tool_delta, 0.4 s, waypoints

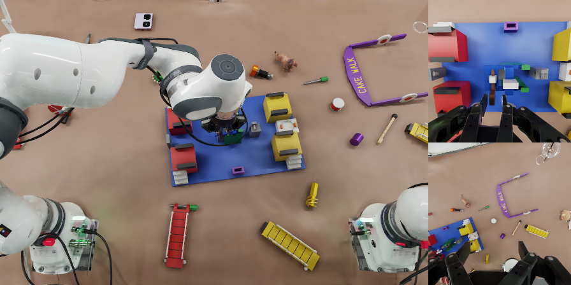R 546 494 611, -4 100 -3, 99 4 -16, 85. L 22 873 367, -1 100 -1, 99 1 12, 27. Camera 1027, -1 94 35, 100 1 0

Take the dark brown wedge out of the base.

L503493512500501500500
